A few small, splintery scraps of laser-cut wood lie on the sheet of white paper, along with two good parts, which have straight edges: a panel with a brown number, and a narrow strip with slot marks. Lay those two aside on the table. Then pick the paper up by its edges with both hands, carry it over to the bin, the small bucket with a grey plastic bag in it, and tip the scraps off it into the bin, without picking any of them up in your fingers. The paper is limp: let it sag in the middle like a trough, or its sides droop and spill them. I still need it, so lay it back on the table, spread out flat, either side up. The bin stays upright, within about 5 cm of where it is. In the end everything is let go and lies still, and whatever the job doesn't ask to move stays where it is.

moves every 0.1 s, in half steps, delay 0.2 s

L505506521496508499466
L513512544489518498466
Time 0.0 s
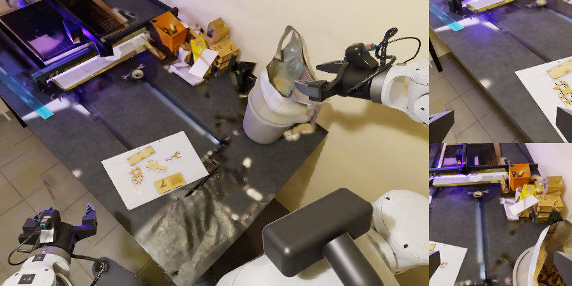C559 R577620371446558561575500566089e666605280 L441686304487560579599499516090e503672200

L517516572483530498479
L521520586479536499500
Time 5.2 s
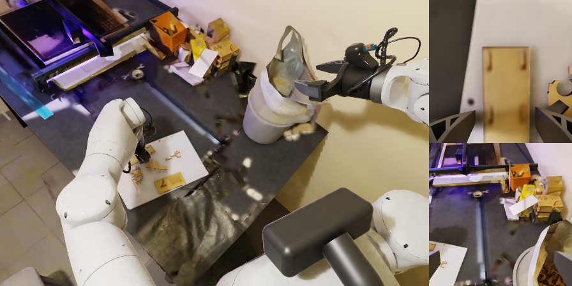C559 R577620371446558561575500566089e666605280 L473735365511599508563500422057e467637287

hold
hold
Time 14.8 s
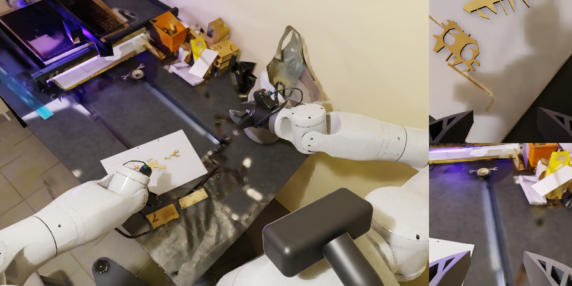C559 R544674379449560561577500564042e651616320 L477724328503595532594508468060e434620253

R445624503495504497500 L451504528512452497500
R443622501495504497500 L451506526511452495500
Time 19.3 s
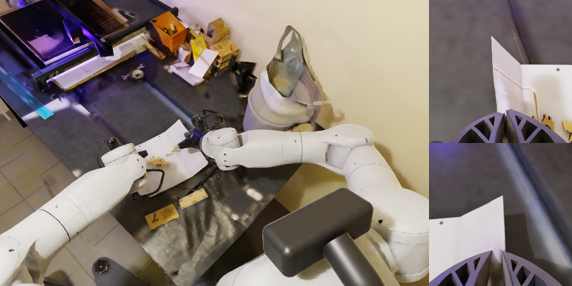C559 R513714383464571560585498553009e611643337 L463713352481586547585490552009e438630256

R507400572508492498492 L558406579516492480492
R519400580508492498492 L551402584518490481492
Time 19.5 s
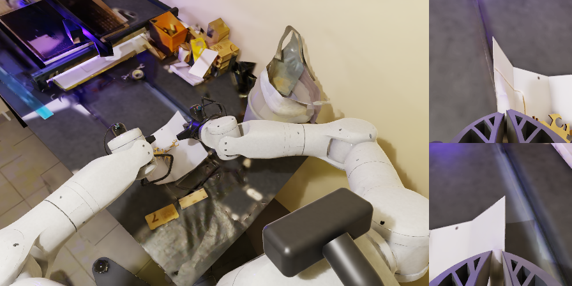C559 R512702388463571561583495556009e612638339 L472702361486584552582480554009e440631261

R526402582509494496492 L553404584518492481492
R535402584509494496492 L558404581518492481492e532506546
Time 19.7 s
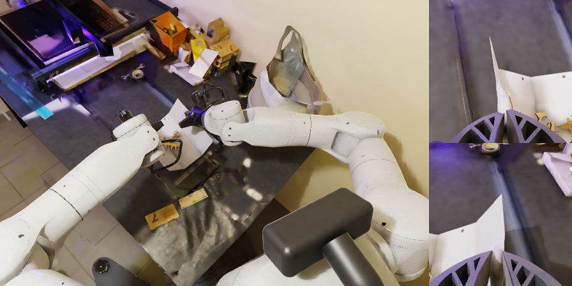C559 R513695393462570560581494559009e613635340 L475695367489583555579474555009e442630264

R539400587508494498492 L555400582521490483492e536508547
R548400589510494498492 L561406576519492483492
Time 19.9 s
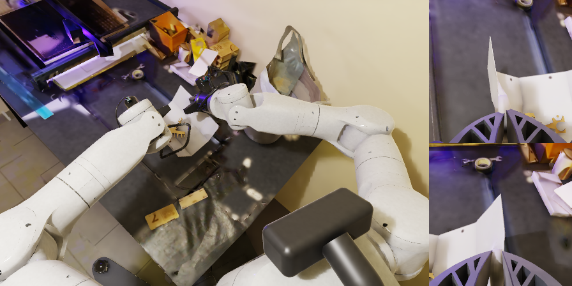C559 R515686401461569561579491561009e615630342 L481686375493580560576465555009e444630268

R551400584510494498492 L562408569517494484492
R556400579508496498492 L566400570517494486492
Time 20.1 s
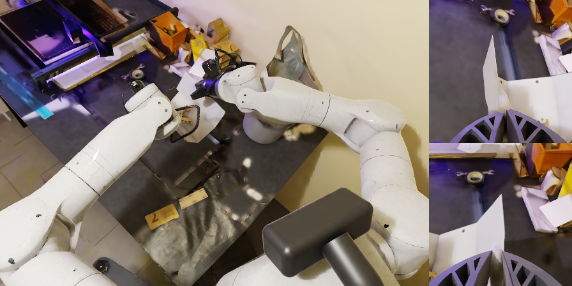C559 R519677409460568561576489563009e618625342 L487676383495576565571457555009e448630273

R560398578508496498492 L568400568517492486492
R562400571508496498492 L575400564517494486492e559490556
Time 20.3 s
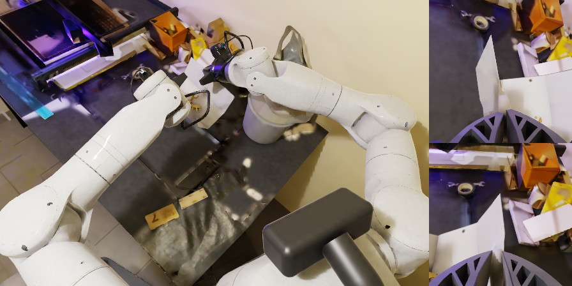C559 R524668416458567561574486566009e621621342 L493667390498572569567450554009e452629279

R566400569508496498492 L576402560516494488492e564490554
R571400563506496501492 L581404555514494488492
